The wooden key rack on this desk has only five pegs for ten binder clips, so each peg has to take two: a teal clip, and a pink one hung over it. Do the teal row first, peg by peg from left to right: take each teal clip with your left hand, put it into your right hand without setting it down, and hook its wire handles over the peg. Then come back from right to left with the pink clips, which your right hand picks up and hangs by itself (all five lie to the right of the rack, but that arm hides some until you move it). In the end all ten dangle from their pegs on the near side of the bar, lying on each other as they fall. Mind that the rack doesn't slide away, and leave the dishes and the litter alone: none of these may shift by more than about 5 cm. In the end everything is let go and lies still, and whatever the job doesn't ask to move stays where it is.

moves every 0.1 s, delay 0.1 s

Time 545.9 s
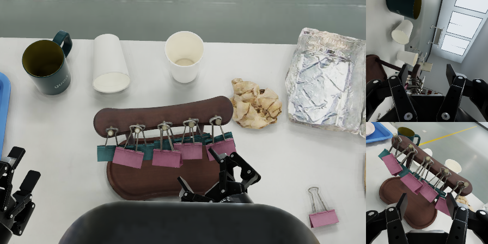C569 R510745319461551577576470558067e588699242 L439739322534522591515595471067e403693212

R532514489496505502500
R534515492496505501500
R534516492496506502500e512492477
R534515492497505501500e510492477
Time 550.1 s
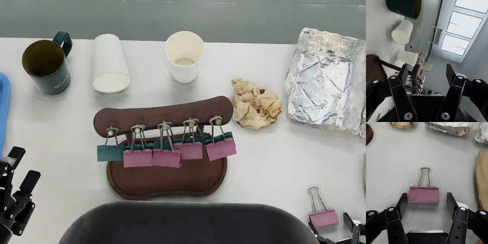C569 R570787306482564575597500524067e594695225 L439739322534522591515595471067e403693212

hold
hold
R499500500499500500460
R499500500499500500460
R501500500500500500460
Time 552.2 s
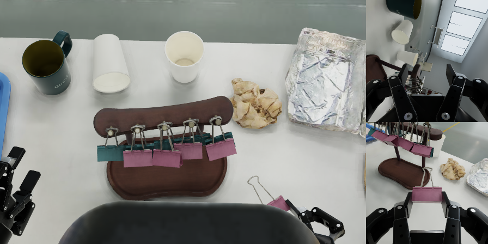C569 R537753303454546576583491555050e602686220 L439739322534522591515595471067e403693212

R466484506505495501490
R466484508505495500490
R466484508505495500490
R466484509505496501490
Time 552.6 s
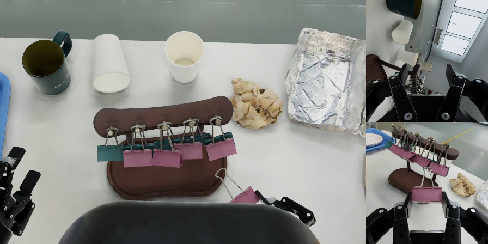C569 R523747306448541575578486561050e598691223 L439739322534522591515595471067e403693212

R466486509505496501490
R466485510505496501490
R466486511505496500490
R465487512506496500490
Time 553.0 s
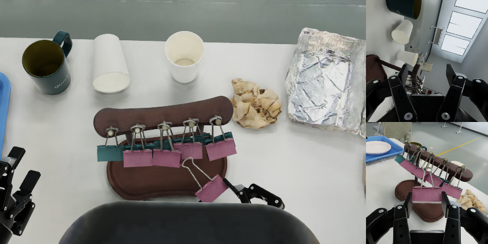C569 R510742310444537574574481565050e593696228 L439739322534522591515595471067e403693212

R466488512506496500490
R466489513505496499490
R465489514506496499490
R464489513506496500490e475512515
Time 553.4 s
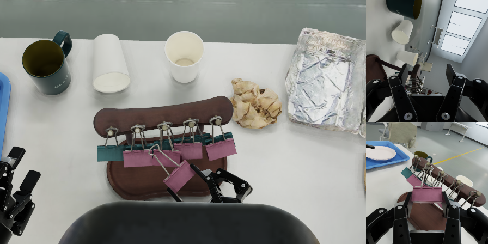C569 R497739315440532573569474568050e585701234 L439739322534522591515595471067e403693212

R465491514506496499490e474511516
R468492514506497498490
R472493512505497498490
R478494510504498499490
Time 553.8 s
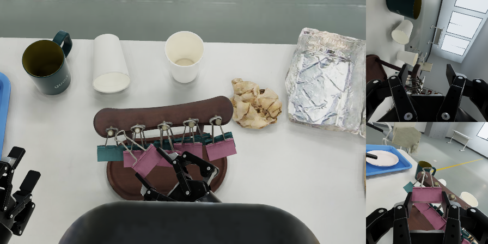C569 R485736321438529573565467569050e577705241 L439739322534522591515595471067e403693212

R488496506
R490499505503499498490
R490501506504499497490e494499516
R489500507504499497490e495498518
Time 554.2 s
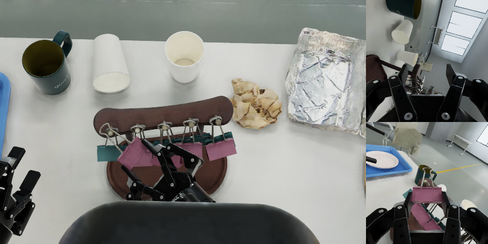C569 R480736323437528573562462568050e573705245 L439739322534522591515595471067e403693212

R492499508504499497490
R493499506503499498490
R494499504503499499490
R494499503503499499490
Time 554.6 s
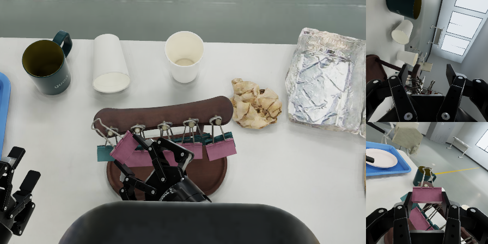C569 R478736325437526573560456567050e571705250 L439739322534522591515595471067e403693212

R493500503502499498490
R494500504502500498490e496498512
R496499502e499498510
R499498502
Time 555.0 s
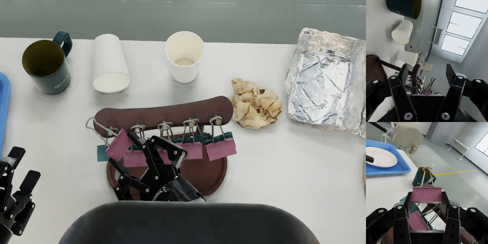C569 R476736326437526573558453566050e570704253 L439739322534522591515595471067e403693212

hold
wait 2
R501503502500498500490
R503507504501496499490
R504510506501497498490
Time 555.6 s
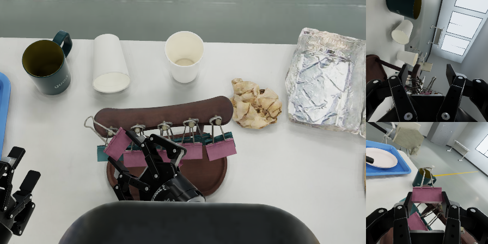C569 R476737327435526572556453568050e571704254 L439739322534522591515595471067e403693212

R503509506
R503508503
R504508502
R508510499e505497504
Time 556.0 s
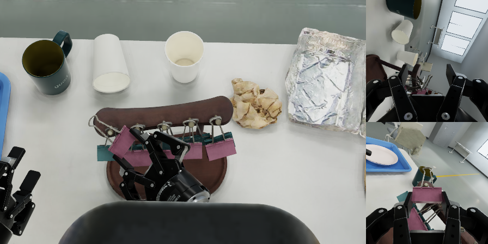C569 R477740329434525571555452568050e572703256 L439739322534522591515595471067e403693212

R511511497e508497504
R513511499
R507504500
R506504499
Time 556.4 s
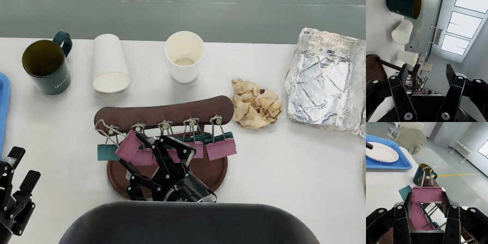C569 R480742328435526571555452568050e574702256 L439739322534522591515595471067e403693212

R506504498
R506504497
R506504496
R506504497
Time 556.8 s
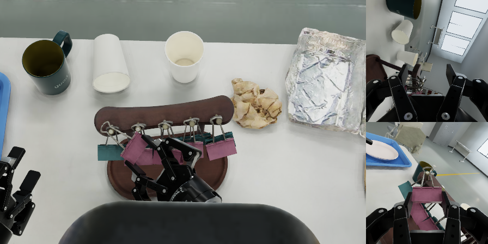C569 R482743327435526571555452568050e575702255 L439739322534522591515595471067e403693212

R505503498
R503503499
R502503499
R502503500
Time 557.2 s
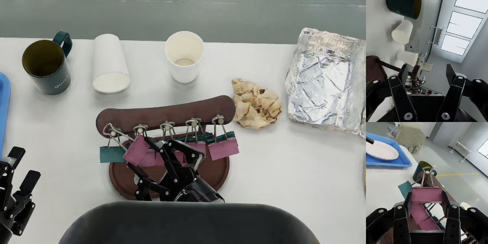C569 R483744326435526571555452568050e576702255 L439739322534522591515595471067e403693212

R502503500
R501502500
R501502499
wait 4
R501500499498502500490
R502500498496503500490
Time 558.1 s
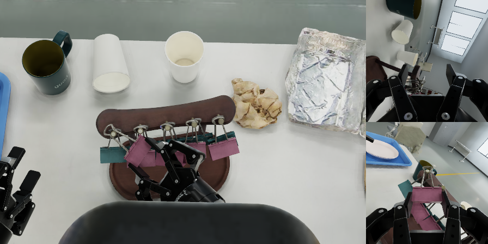C569 R483744326436527572556453568050e576702254 L439739322534522591515595471067e403693212

R502500497495503500490
R503499497495504500490
R502499499497502500490
hold
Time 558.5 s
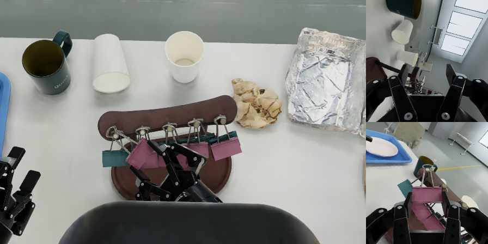C569 R484744325438531572558457569050e576703253 L439739322534522591515595471067e403693212

hold
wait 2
R498499502500502501490
R496499503500503501490
R495499502
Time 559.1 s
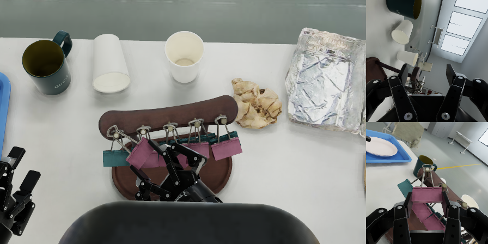C569 R484745326440531573560457568050e575703253 L439739322534522591515595471067e403693212

R494498501500502502490
R493498501501503502490
R494498501
R495498500
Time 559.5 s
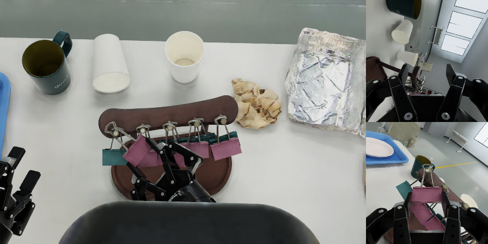C569 R482745326442530576562457565050e573704252 L439739322534522591515595471067e403693212

R497498499
R498498499
R498498499
R498498499
R498498499
R498498499
hold
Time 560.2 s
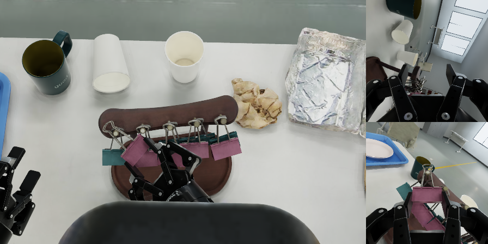C569 R482744326442530576563457565050e572704252 L439739322534522591515595471067e403693212

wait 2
R499498501497502498490
R498496501494504496490
R496494501493504497490
R496495501493504497490
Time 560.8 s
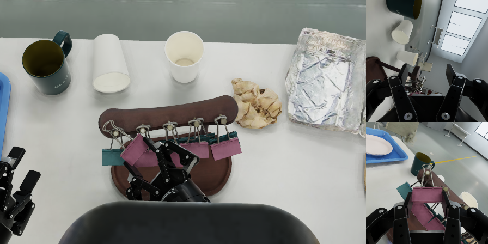C569 R481744326447538576564460566050e570704252 L439739322534522591515595471067e403693212

R498498501496503498490
R500501502
R502503502
R502502501
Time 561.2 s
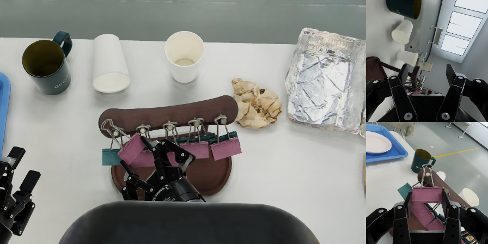C569 R481743327449541575565461565050e569705252 L439739322534522591515595471067e403693212

R502502501
R502502501
R502501501
R502501501
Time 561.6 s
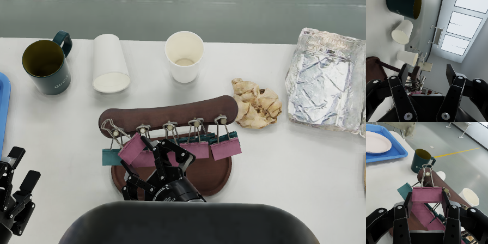C569 R481744327449541575565461565050e569705252 L439739322534522591515595471067e403693212

R502501501
hold
hold
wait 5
R503502498
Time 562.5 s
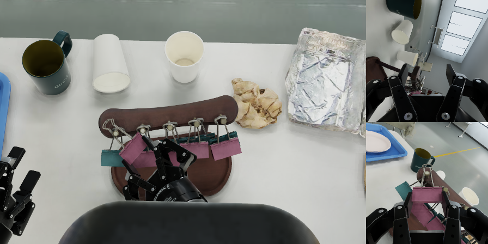C569 R481744327449541575565461565050e569705252 L439739322534522591515595471067e403693212

R505503496
R504503496
R505503496
R506504495
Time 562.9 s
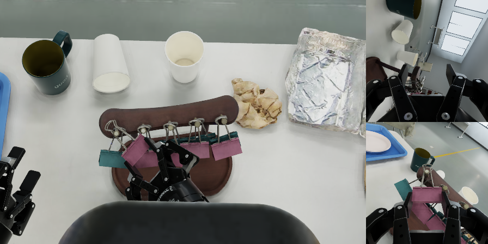C569 R483744326449541576565461565050e570705251 L439739322534522591515595471067e403693212

R506504495
R504504496
R503502496
R503501495
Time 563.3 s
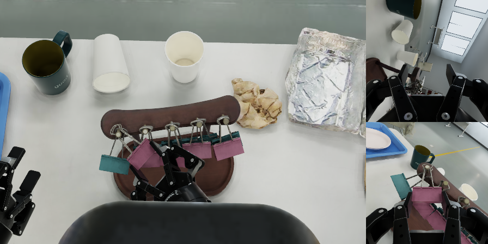C569 R485745325449542576565461565050e572705250 L439739322534522591515595471067e403693212

R502501496
R500501498
hold
hold
R500501499500499500519
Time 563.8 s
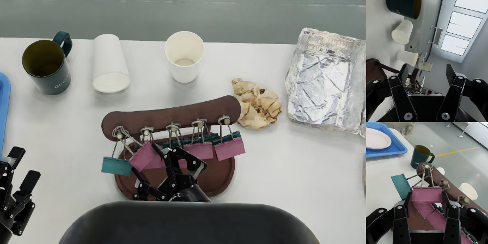C569 R485745324449541576565461565050e573705250 L439739322534522591515595471067e403693212

R500501499500499500519
R499500499500500500516
R498499499
R498499499
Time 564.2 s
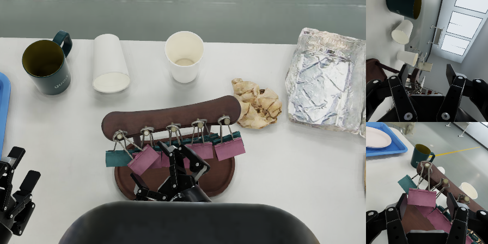C569 R485746324449542575565461565067e573704250 L439739322534522591515595471067e403693212

hold
hold
R509494493501499501500
R518488485502498502500
R530489485503499502500
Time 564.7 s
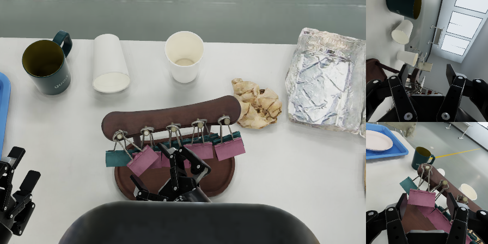C569 R488742321447539575564461566067e577703248 L439739322534522591515595471067e403693212

R535490488503499502500
R533493491
R534493494501499500500
R533491496502499502500e528485484
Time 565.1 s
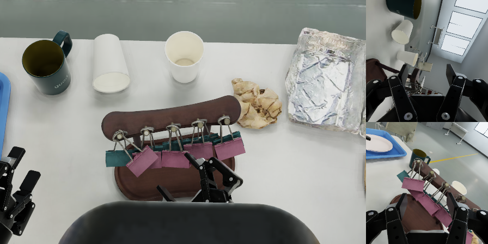C569 R500737316444534575565461566067e589699242 L439739322534522591515595471067e403693212

R532494497502499501500e525485484
R521498495
R517498498501499500500
R515496499502499502500
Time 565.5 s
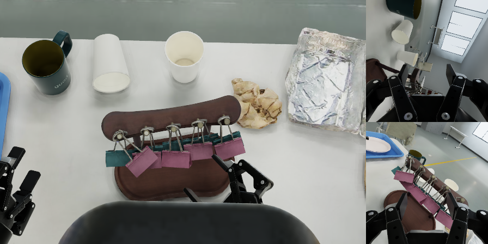C569 R509735315442531575564461566067e597694238 L439739322534522591515595471067e403693212

R516498500
R514499499501500500500
R511498499501499501500
R509499500
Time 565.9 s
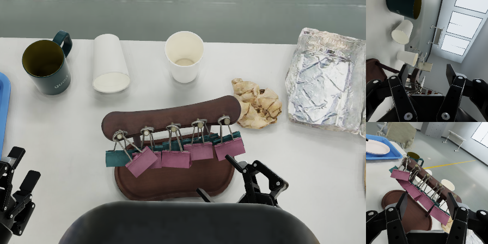C569 R513733314441528575565461565067e601691237 L439739322534522591515595471067e403693212

R508499501501500500500
R507498500
R508499500501500500500
R507499500
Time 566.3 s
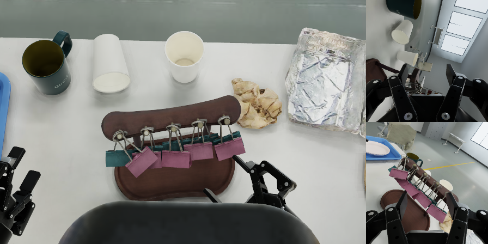C569 R516732314440527575565460565067e603689236 L439739322534522591515595471067e403693212

R505500500
R503500501
hold
hold
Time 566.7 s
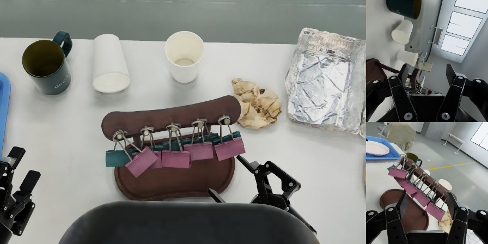C569 R517733314440527576564460565067e603688236 L439739322534522591515595471067e403693212

hold
R492500502498499500460
R482499502496498500460
R470496504497498501460
R463496505498499501474
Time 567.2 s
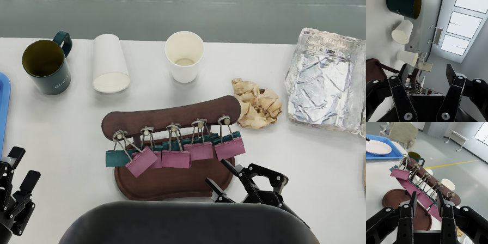C569 R512733315439531573563462568024e601691238 L439739322534522591515595471067e403693212

R474496503499499501486
R474496503499499501495
R469500505498499500500
R475497504
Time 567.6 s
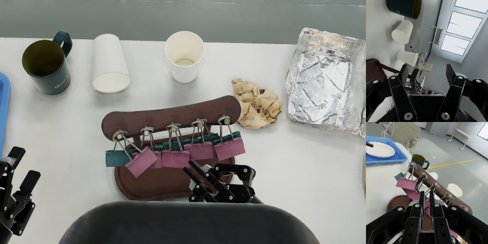C569 R500733317439533572562464569011e593696243 L439739322534522591515595471067e403693212

R475498505498499501500
R469502506
R474497504
R477499505499499501500
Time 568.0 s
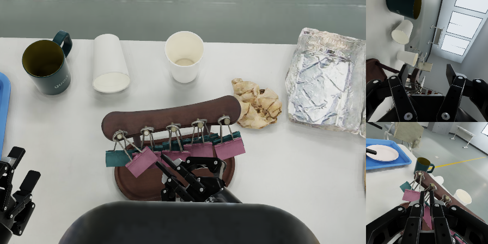C569 R490733319438534571562466571011e585700247 L439739322534522591515595471067e403693212

R478503508498499500500
R476501507
R485500504
R489502504499500500500
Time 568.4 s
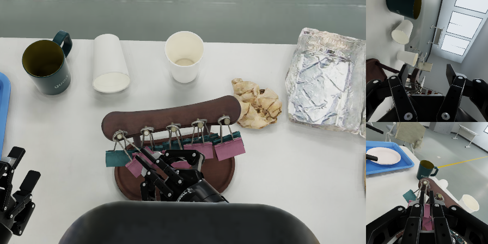C569 R483734322437535570562468572011e579702250 L439739322534522591515595471067e403693212

R490505506
R490503506499499500500
R491502505
R493502505
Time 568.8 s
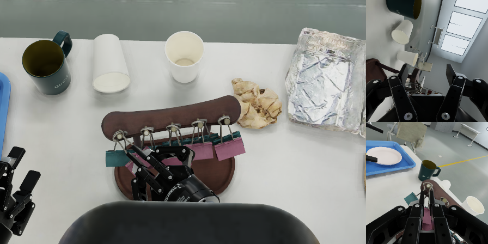C569 R480736324437537569561468573011e576703253 L439739322534522591515595471067e403693212

R494502503499500500500
R494502503e496498510
R494501504e497497511
R495500505
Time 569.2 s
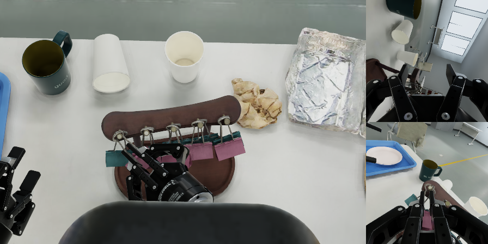C569 R478738325437538568561469573011e574703255 L439739322534522591515595471067e403693212

R496500502
R498500500
hold
hold
